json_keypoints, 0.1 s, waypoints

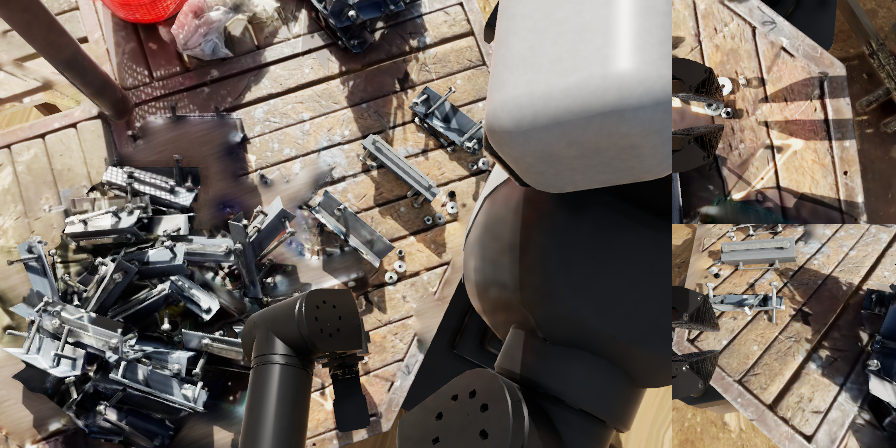R 157 -361 118, 4 50 -87, -18 -85 -50, 18. L 151 232 34, -8 11 -99, 81 59 0, 20. Camera 171 210 1165, 7 -15 -99, -90 -45 0
{"right": {"points": [152.4, -421.0, 221.9, 160.4, -344.9, 127.5, 153.6, -377.0, 108.7]}, "left": {"points": [160.6, 218.4, 152.4, 167.4, 243.9, 33.7, 135.1, 220.4, 33.5]}}

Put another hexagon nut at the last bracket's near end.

{"right": {"points": [152.1, -419.8, 222.2, 160.1, -344.4, 127.3, 153.3, -376.7, 108.6]}, "left": {"points": [158.6, 221.4, 149.3, 165.2, 246.7, 30.5, 133.2, 223.5, 30.4]}}
